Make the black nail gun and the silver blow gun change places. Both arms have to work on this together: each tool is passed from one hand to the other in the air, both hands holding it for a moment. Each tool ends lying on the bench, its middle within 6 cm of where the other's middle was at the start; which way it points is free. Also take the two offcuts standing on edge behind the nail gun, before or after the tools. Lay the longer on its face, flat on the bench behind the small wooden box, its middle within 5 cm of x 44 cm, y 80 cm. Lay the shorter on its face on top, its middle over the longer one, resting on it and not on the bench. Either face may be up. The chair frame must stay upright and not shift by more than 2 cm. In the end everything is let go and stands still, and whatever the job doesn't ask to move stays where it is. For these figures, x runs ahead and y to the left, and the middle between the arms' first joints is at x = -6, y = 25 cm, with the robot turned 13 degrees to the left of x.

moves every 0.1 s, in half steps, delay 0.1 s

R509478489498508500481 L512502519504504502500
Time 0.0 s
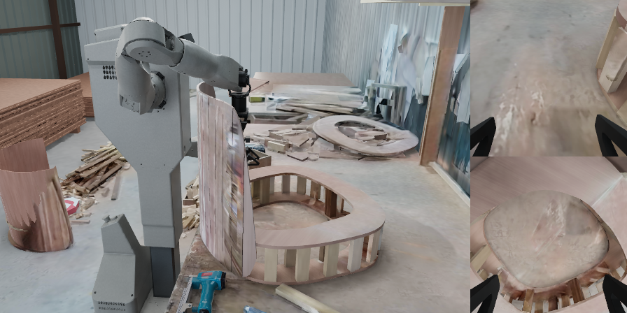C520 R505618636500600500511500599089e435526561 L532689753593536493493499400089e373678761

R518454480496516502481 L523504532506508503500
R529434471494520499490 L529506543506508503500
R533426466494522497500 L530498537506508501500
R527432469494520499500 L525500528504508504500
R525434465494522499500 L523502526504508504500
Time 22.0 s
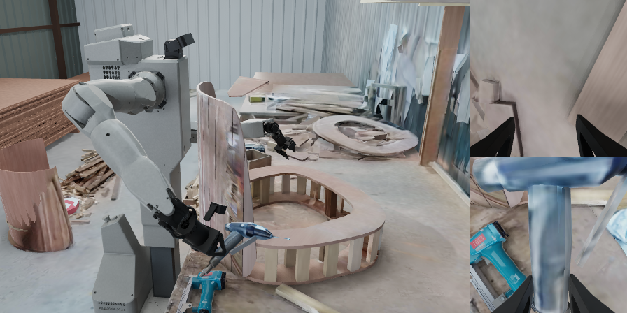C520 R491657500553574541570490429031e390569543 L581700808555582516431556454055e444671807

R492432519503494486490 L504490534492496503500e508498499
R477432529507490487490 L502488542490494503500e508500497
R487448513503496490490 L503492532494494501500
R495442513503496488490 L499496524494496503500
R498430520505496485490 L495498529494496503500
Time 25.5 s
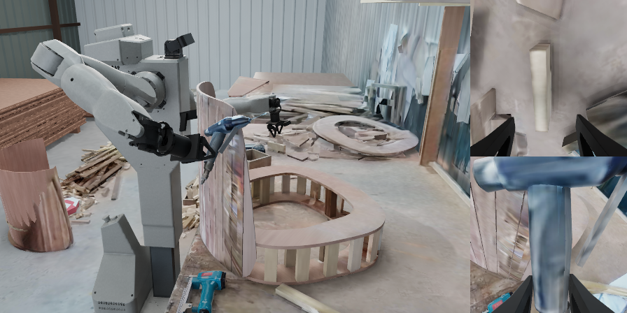C520 R484598524565546560575471441031e367542556 L565691871513599510434516426055e456645832

L497492514500496504500e504476516
R498502500 L497492514502496504500e504474518
L499488512
L503490510
L504496502
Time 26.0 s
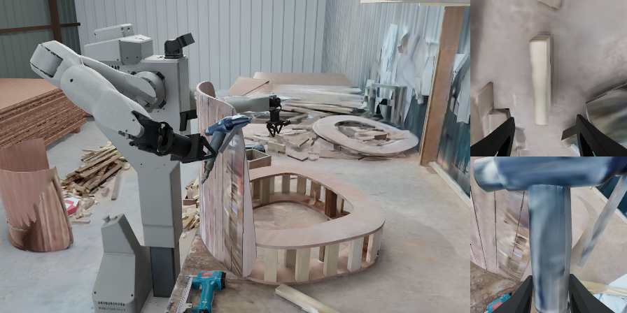C520 R484598524565546560575471441031e367543556 L564691874509599511435514425055e457641834

hold
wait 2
L505520510493500507500
L510546515483500514500
L514558515481500514500
L515560505485500512500e569486467
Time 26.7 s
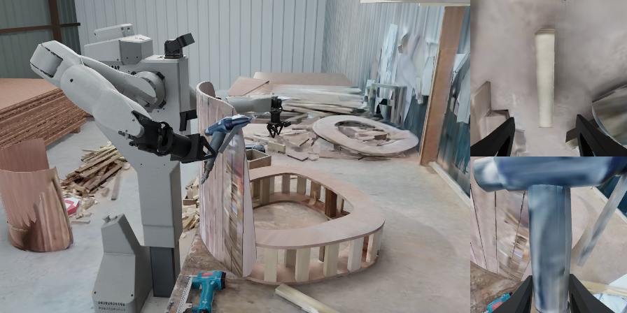C520 R484598524565546561575471441031e367543556 L564697878503600505435506424055e462640832

L512554497490500505500
L510542495
L508532495
L500538496
L498526496498500502460
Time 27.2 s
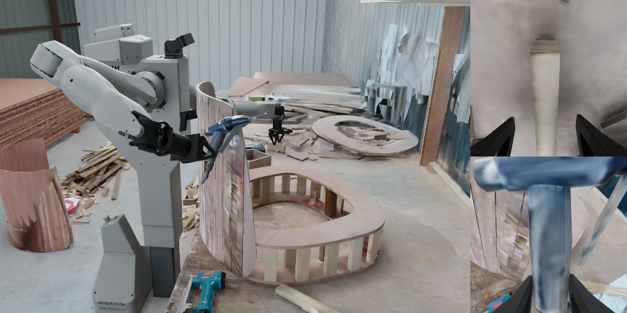C520 R484598524565546561575471441031e367543556 L566708877500600501435501424055e471640827

L503508494498500500460
L505500493498500498460
L504498498500502500480
L500500498500502500481
L502498498498500500481
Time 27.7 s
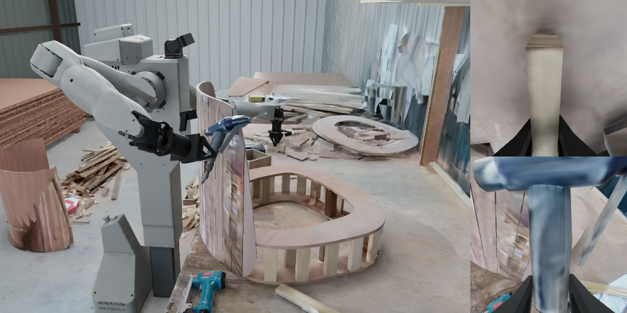C520 R484598524565546561575471441031e367543556 L565710878499600500435500424020e471640826

L500500498498500500481
L502498498
L504498496
L502484498
L502470498
L500448498
L498432504
